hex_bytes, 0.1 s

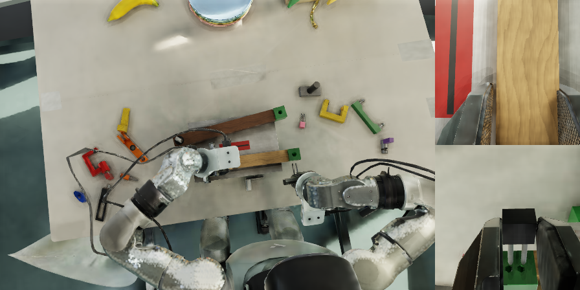R 202 742 33, -2 98 21, -99 0 -13, 17. L 24 752 71, 57 82 7, 13 -1 -99, 30. Camera 833, 0 99 16, 100 0 0

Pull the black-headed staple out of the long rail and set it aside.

8008008007F27FA80AFFF8008008008008008007CC
